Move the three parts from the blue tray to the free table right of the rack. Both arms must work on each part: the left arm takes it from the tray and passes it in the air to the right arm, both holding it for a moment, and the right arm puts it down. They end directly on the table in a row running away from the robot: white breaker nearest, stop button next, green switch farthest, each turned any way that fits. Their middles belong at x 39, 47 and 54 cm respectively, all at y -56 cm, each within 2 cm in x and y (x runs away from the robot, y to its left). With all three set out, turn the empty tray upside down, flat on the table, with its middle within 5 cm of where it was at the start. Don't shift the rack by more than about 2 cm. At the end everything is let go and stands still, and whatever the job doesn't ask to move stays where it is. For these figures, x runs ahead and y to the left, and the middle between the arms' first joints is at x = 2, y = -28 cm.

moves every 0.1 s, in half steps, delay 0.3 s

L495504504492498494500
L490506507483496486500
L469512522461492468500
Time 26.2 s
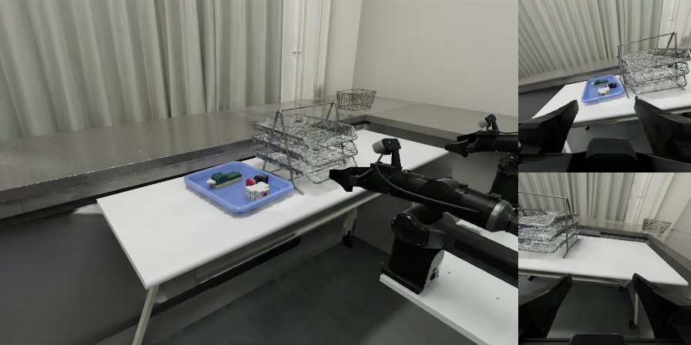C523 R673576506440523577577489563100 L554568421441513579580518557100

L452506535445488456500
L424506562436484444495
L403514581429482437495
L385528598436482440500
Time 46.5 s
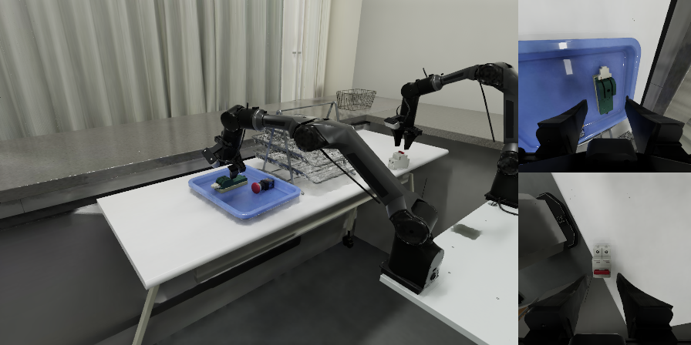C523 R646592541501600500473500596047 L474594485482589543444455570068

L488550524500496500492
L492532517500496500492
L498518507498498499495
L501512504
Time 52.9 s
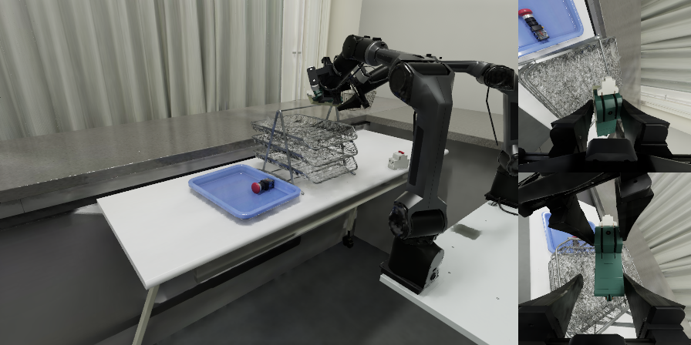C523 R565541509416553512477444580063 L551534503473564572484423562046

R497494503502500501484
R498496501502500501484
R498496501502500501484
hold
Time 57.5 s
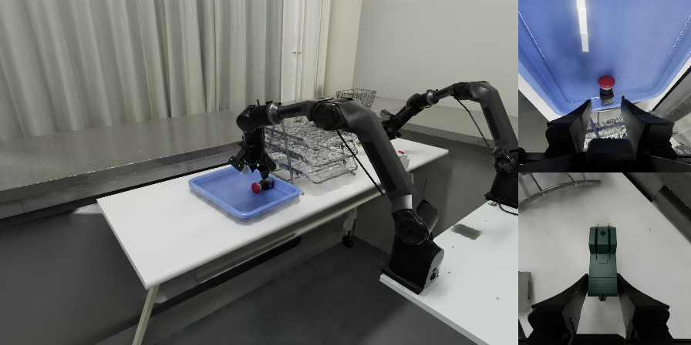C523 R637599581439579506496489599042 L502594479511591541435476572053

R490502453477486507490
R492502459481488506490
R496500466486490502490
R497498476490492503490
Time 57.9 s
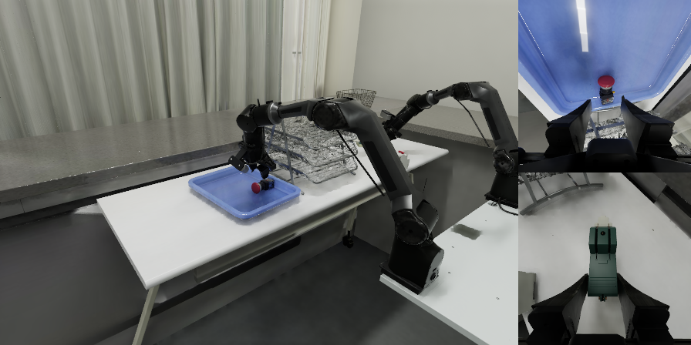C523 R636599579437578501494494600042 L502593479511591541435475572053

R499498484494496502490
R499498490
R500500494
R501500496
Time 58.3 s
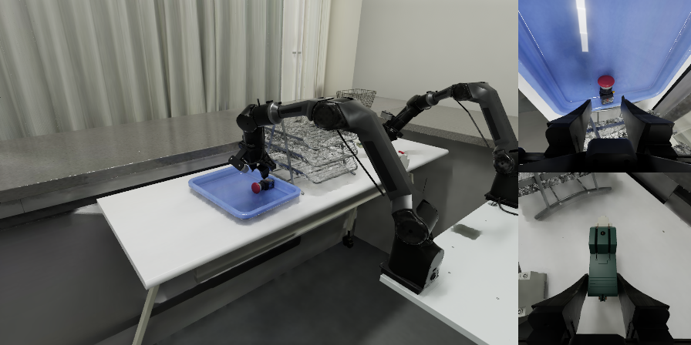C523 R636599576436577495491499600042 L502593479511591541435475572053

hold
hold
hold
hold
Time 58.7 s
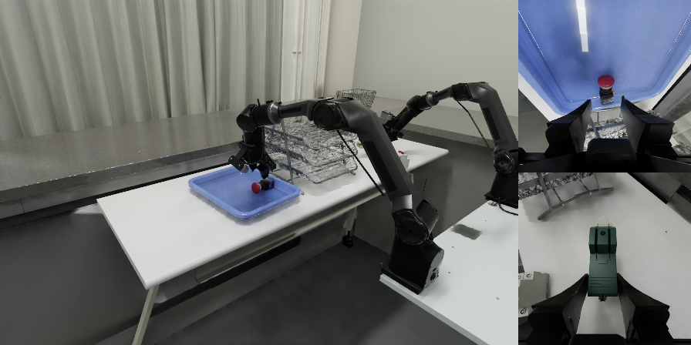C523 R636599575436577494491500600042 L502593479511591541435475572053

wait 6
R498508501 L502510506
R496516499 L503520510
R492534500500498500490 L506544521500498500500
R488550501 L510568535
R487558504500498500490 L512584542499496498500
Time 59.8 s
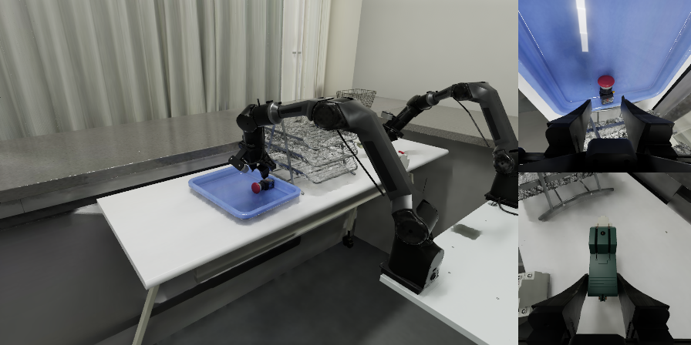C523 R636599575436576494490500600042 L502593479511591541435475572053

R484562503 L514590542
R485552500 L512572534
R487544500 L507554525499496498500
R489532499 L505532515
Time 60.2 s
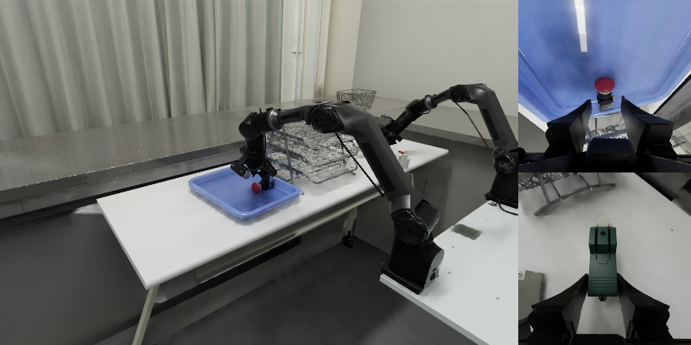C523 R635606575435576493489500599042 L503603484510590541434475571053

R491524498 L502518508
R493518498 L502510506
R496514499 L502510506
R495514497 L504510505
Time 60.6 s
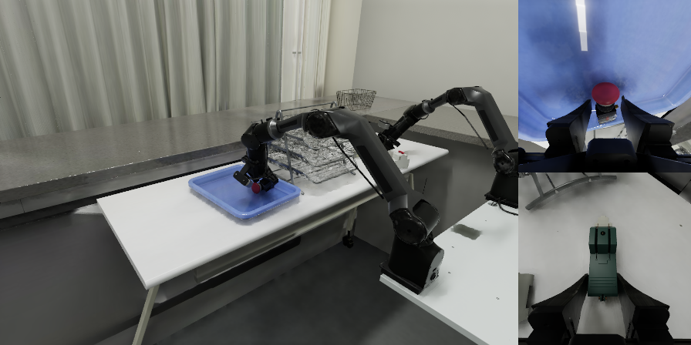C523 R634609575435576493489500599042 L504609487510590541433476570053

R495514497 L501510504
R496512499499498498514 L503508503500500500461
R498508499499498498511 L502508501499500498461
R500502500499498498508 L502504499498500499475
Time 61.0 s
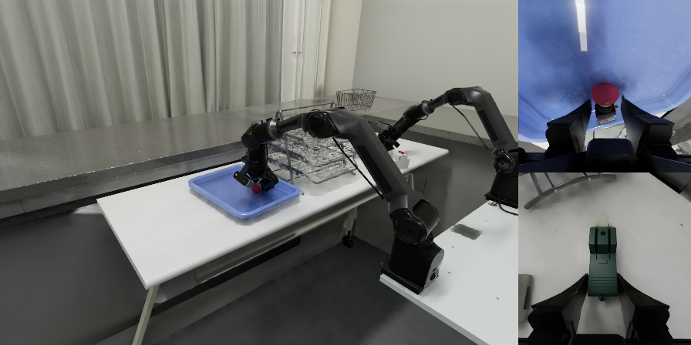C523 R633610575435576493489500599042 L504609487510590542433475570053

L502504499498500501481
R502504499 L502504499498500501482
R501506498 L502504499498500501482
R505492496 L501496498
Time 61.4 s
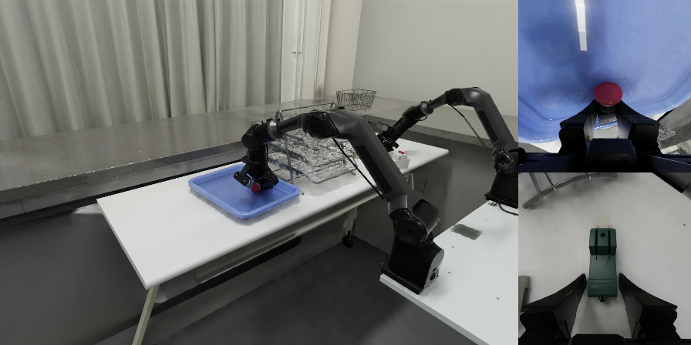C523 R633611575435576493489499599053 L504609487510590542433475570032

R508476498 L501490498
R514444498 L500460494
R518414499 L499430488
R504396486506498500500 L494398479502498506490
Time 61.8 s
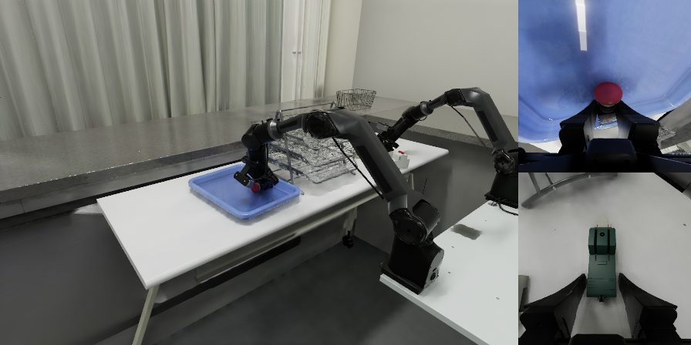C523 R633611575436576492488500599053 L504609487510590542432476569032

R488392472508496498500 L490372472505496511483
R458390443514490498500 L488344460508490521484
R433388415517486495500 L492332446510484526484
R418386397522482498500 L513328438512482532490
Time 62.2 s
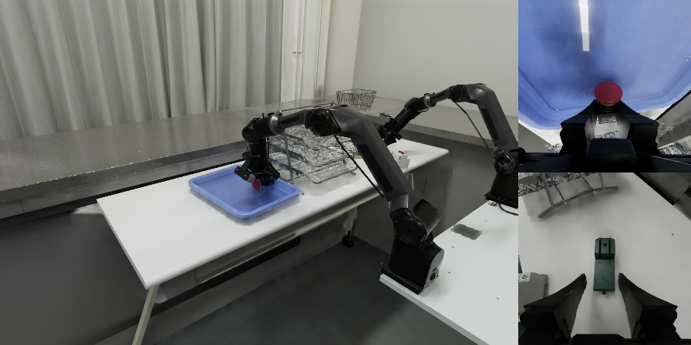C523 R634597574436577494487497599053 L505600486510591540432476570031

R414386394525484499500 L529326437513484536490
R416390400528486502500 L553332453516488541490
R416394406529486506500 L574340474519494542490
R415396408530486510500 L598362509523504541490
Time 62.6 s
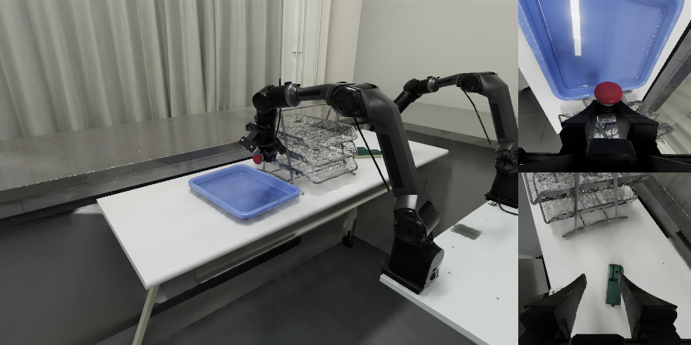C523 R621577557438578493474488596053 L508573477493589545431463563031

R412396407531486514500 L610378534525512541490
R407394411530488518500 L614408569525520534490
R401392412530488523500 L614428591524524531490
R395392414529488527500 L609452610522526525490
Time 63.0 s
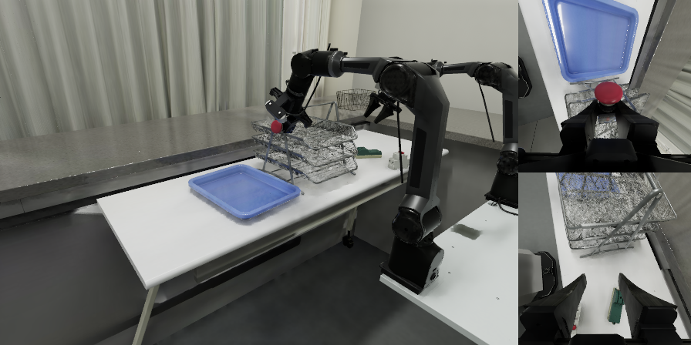C523 R607560538437577495461474589053 L526549476477582553441445559031

R392394415527486529500 L606462619521528523490
R394404423524488531500 L582470609520522519490
R398412430520492532500 L561480595518518518490
R417440460514498527500 L527484565515510514490
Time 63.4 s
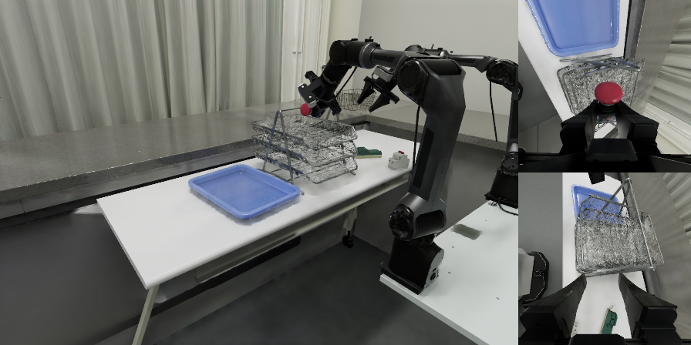C523 R592544519431572495452460578053 L548542490479575563456435563031

R435462486511504522500 L502480543512506513490
R456478513509508516500 L486474529514502513490
R468482524506510515500 L480472525514500513490
R473482529506512515500 L482472522512500513490
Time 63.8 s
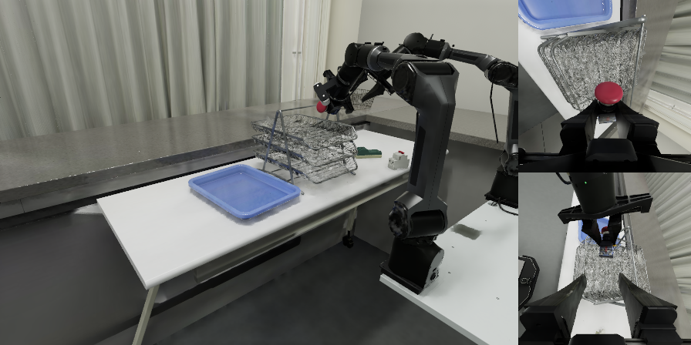C523 R581534504425566491449451571053 L559544500483573566462434565031

R476482530506512515500 L481474520512500513490
R476482530506512515500 L481472520512500513490
R476482530506512515500 L484478517511500509490
R478482525506510513500 L489486512508500506490
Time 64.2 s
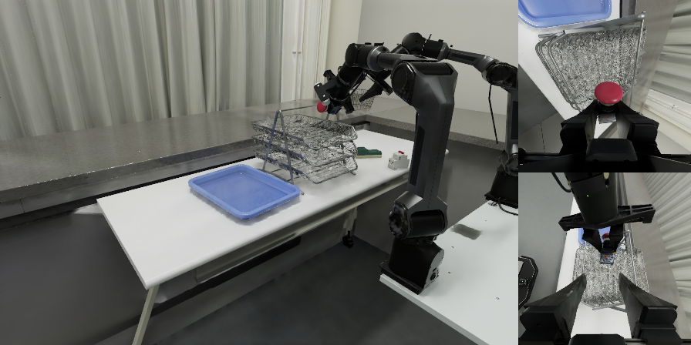C523 R579534504425566491449451570053 L559543500482573567463432564031

R485486519505508511500 L493492506
R489488514502506508500 L494496502
R494492508 L496498499
R499496502
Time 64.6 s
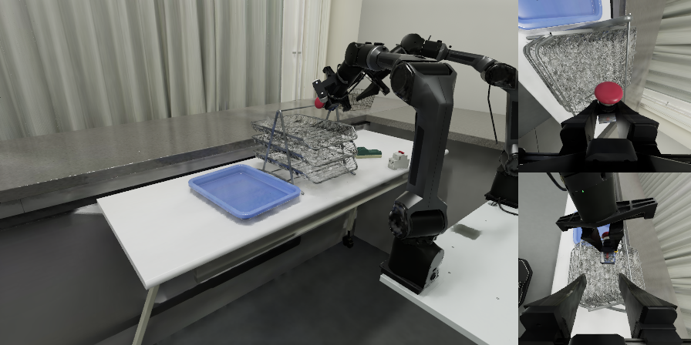C523 R577533507422563496453447571053 L557541503480569570466428561031

hold
hold
hold
R492504500
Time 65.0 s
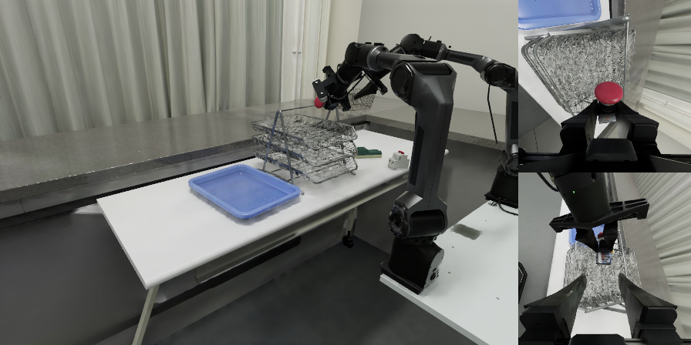C523 R576532507421561497456446572053 L557541503480569570466428561031

R483512499
R460528499499500502500
R443542498499502504500
R437548498
R439544497497502505500
R456528498
R472512496
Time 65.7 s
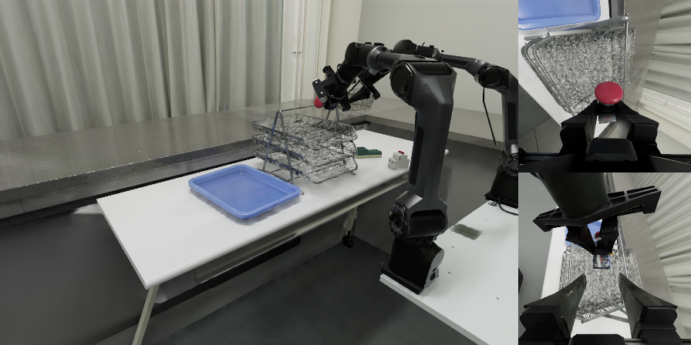C523 R568539508420560498457446572053 L557541503480568570467428561031

R486496496
R496488495
R501486496501500504466
R501486498501500504466
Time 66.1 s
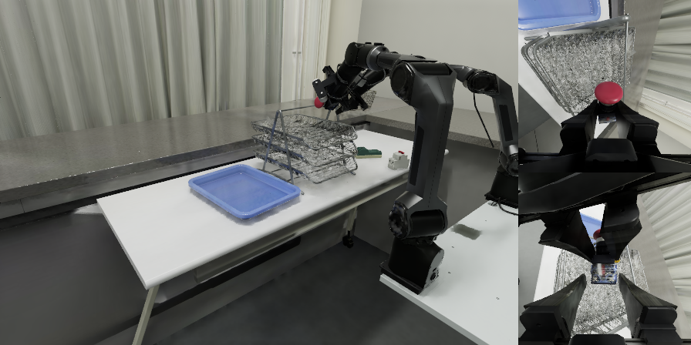C523 R562545508420560497457447573053 L557541503480568570467428561031

R501486498501500504480
R503488497501500502483
R503488495501500502483
R503490497501500502483
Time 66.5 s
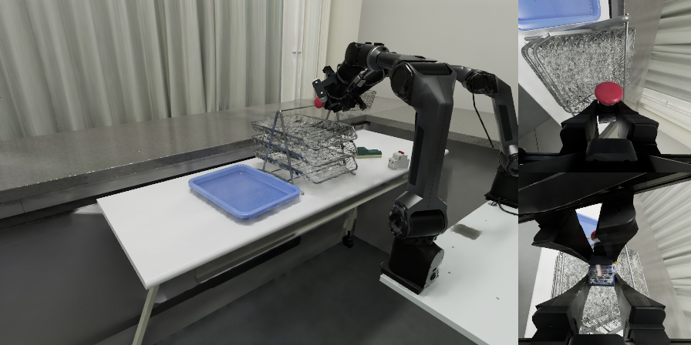C523 R562545508420560498458446573037 L557541503480569570467428561031

R503490497
R503490497
R503490497
R503492497
R501494498
R501494498
R501496498
R501496498
R499496498
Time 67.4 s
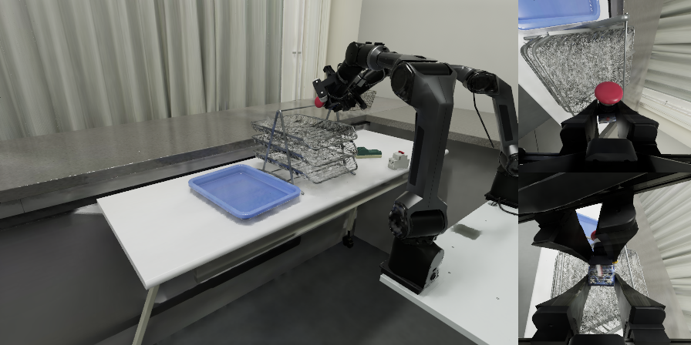C523 R562544508420559499458445573037 L558540503480568570467428561031

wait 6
L498502501498500501525
L498502501498500501525
L500502500498500501518
R501508504 L504504501
R500514506 L504504501
R499514504 L504504499
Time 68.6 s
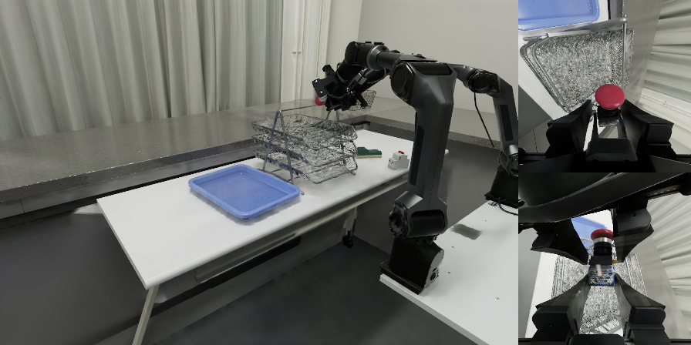C523 R562542507419558498459445573037 L557540503480568571466427560054

R499512504 L502504499
R499512504 L503496491
R499512504 L506488484
R501510504 L502478456
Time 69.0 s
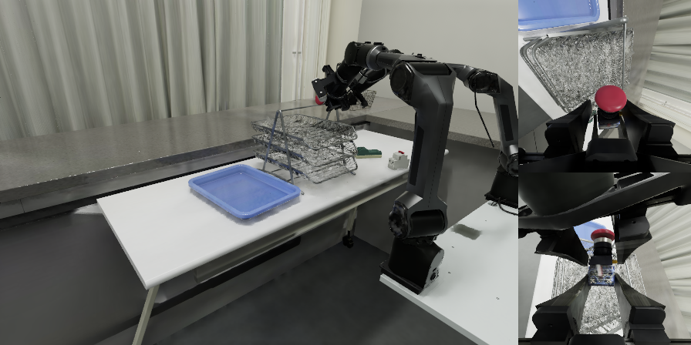C523 R562542507419558498459445573037 L557540503479568570467428560054

R501510504 L500464429500498500500
R522504518499502496490 L474492405496494501500
R543498533501506496490 L450528394492492502500
R586494560502510491490 L427576388488488501492
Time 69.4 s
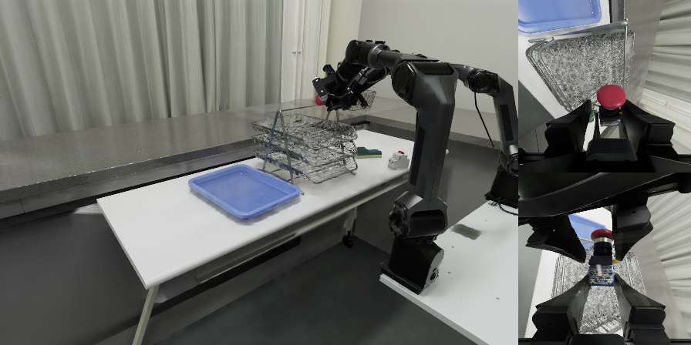C523 R562543507419559498458445572037 L557537498479568570467428561054

R621484577503514491490 L418602393486486502492
R642490587503518489490 L416616400485484500495
R650502591500518487490 L418624405485482500500
R649526589495520485490 L420634413484482496500
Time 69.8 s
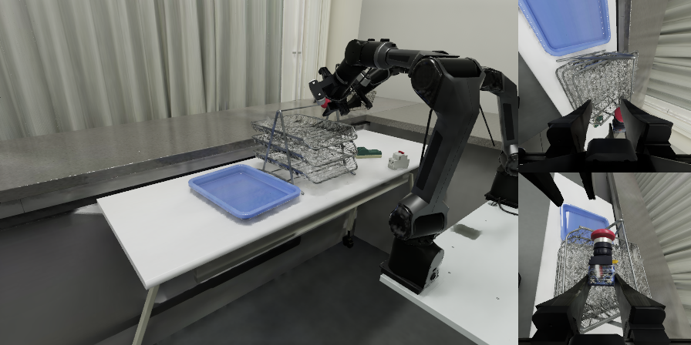C523 R573544515422563502459447575037 L546545479473572564463431562047

R646544586492520481490 L422638419482480495500
R641564583487520479490 L424644425481480491500
R637578583483518478490 L425654428478480488500
R627596577477516478490 L434654438477484484500
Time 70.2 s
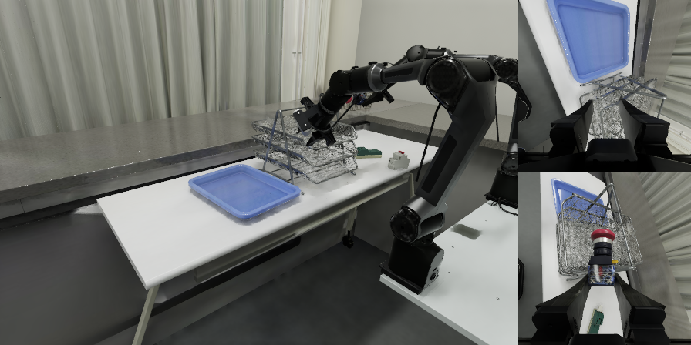C523 R599545532428568512466450579037 L532564463467578554456437564047

R621610573471514479490 L443648442478484483500
R609630566463512482490 L465614458483490486500
R601648560458510483490 L481582470488492489500
R589664549452506485490 L497550482493496490500
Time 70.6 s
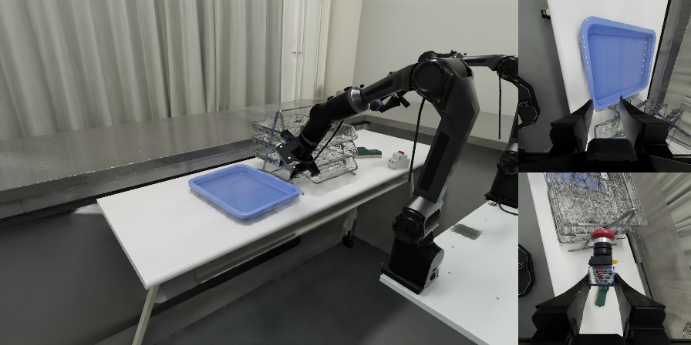C523 R621556547437576516472458586037 L519586452466585541446447566047

R581670534449502488490 L507534488495498491500
R565660514448498492490 L512526490498498492500
R549644498451496496490 L512524492498498492500
R528596483460492499490 L512524490498498492500
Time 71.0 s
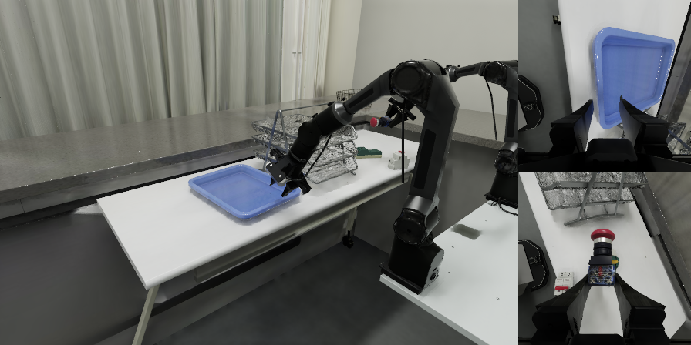C523 R638579561444583508478476595037 L516593449467587537444450566047

R514556475470492503490 L512524490495498491500
R501524468478490502490 L510520491496498493500
R496508466480490504490 L508512493
R496504464482490503490 L507506496
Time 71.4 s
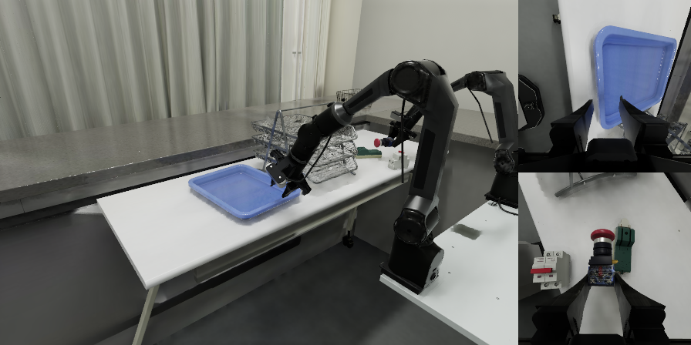C523 R645598565447585496480492598037 L516595449468587537443451566047

R497504461482490503490 L504504499
R497504461480490504490
R497504461482490503490
R498504465484492503490
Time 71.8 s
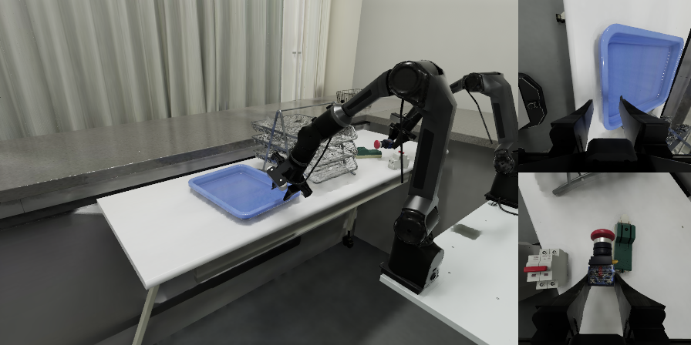C523 R645599565447585496481492598037 L517596448469588536443452567047

R498500473488494501490
R499502482490496501490
R500502487494496502490
R500502494
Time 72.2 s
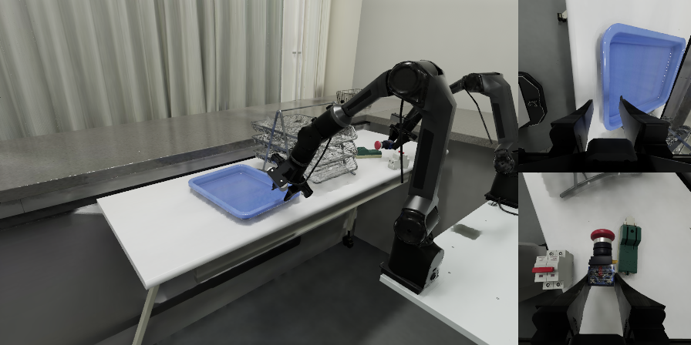C523 R644599562446584490478497597037 L517596448469588535441453566047

hold
hold
hold
R499508498 L497506503
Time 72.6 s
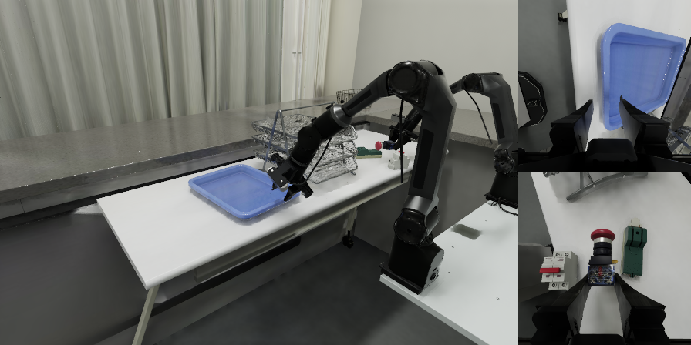C523 R644599561446583487476499597037 L517596448469588535441453566047

R498516499 L493514506
R493534498498500499490 L484534515
R489548499 L474548526
R485554500 L470552532504500505500
R484552501 L470548532504500507500
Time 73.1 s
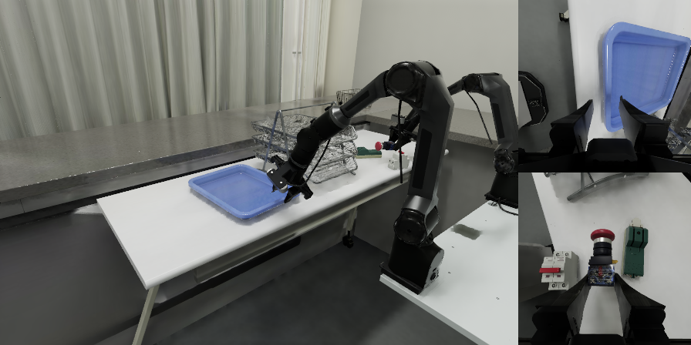C523 R644601560445583486476500597037 L517600448471589534441455567047

R484542501 L477532528506500507481
R486534502502498499490 L484518523506502505481
R490522501 L489508520506502505490
R492514500 L492504515504502505500
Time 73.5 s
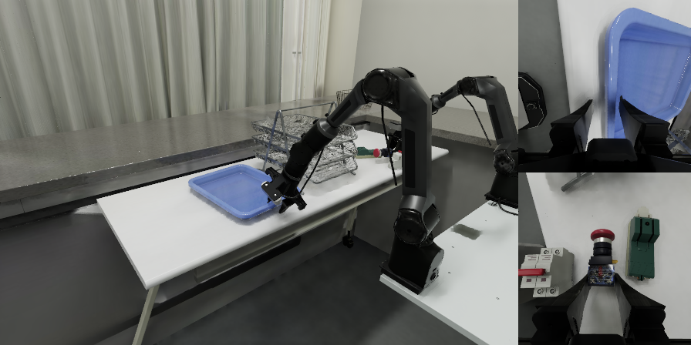C523 R643609560446583485477502597037 L513610451470590533440456566038

R495506504 L497502509
R495502504 L500502506
R494502502504498499514 L504504505501502502472
R494502502504498499511 L504502505501502502472
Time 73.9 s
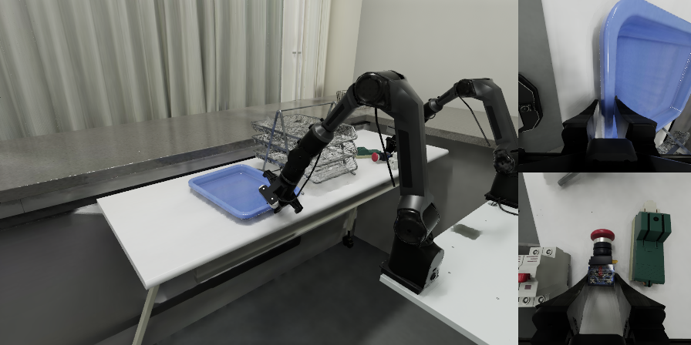C523 R642612559446582484476502597037 L512611453469588535441453566028

R494502502504498499508 L502498506501502502484
R497502503 L505500503500502500484
L505500503500500500484
L503500503
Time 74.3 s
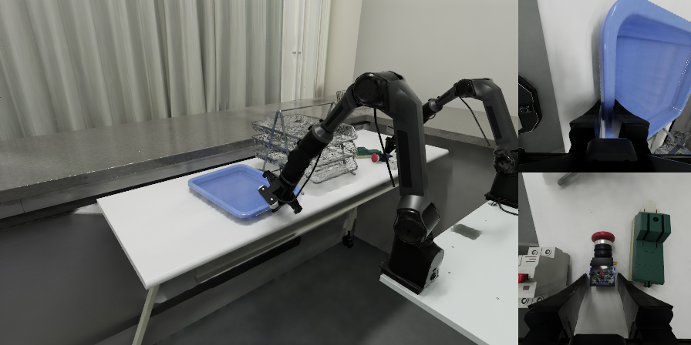C523 R642612560446583485476502597047 L512612453469588535441453566017

L502500501
hold
hold
hold
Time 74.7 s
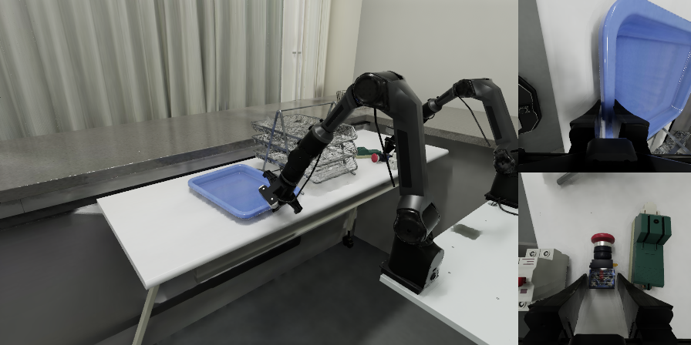C523 R641612560446583485475501597047 L512612454468588535441453566017

R504486501
R507474502
R511442503 L499490496
R518412503 L496480493502500499490
R519386501509502502500 L487450485504500499490
R518374499518506503500 L479422477506500500490
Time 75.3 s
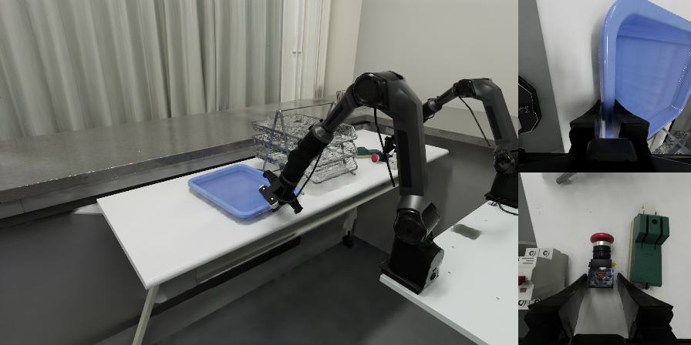C523 R641610560446583486475500597047 L512612454468588535441453566017

R518380484524508503500 L465390473511502507490
R520392469522508504500 L450370471513504517490
R516430470515506502500 L432354476515510535490
R514462483509506502500 L423348479514514548490
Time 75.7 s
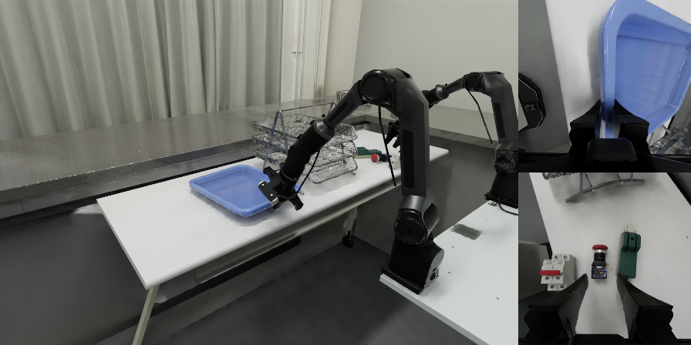C523 R643590561445583495475490596047 L512605450472589535441455567017

R510490497502506501500 L415350479509518564490
R507502502500508500500 L407346482504520576490
R506504507500506500500 L399344482496522591490
R506502507500506500500 L392340482490522601490
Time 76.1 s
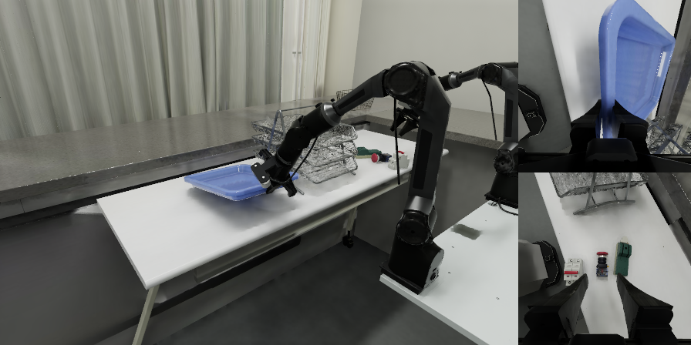C523 R645581556444583500476483596047 L505588445462583541456445571016

R506502507500506500500 L395338483480520610490
R506502507500506500500 L401338483475518614490
R504502507502506499500 L415342488471516613490
R504502505 L428346490465514615490
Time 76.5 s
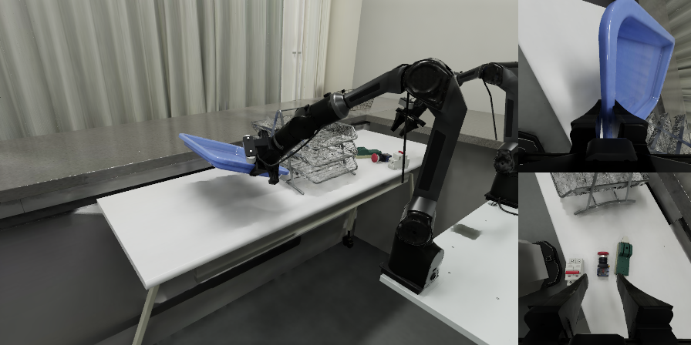C523 R645581556444583500476484596047 L493573442439566544494441580016

L442348494461510614490
L453350497460506612490
L469356507456506611490
L481364514453504610490
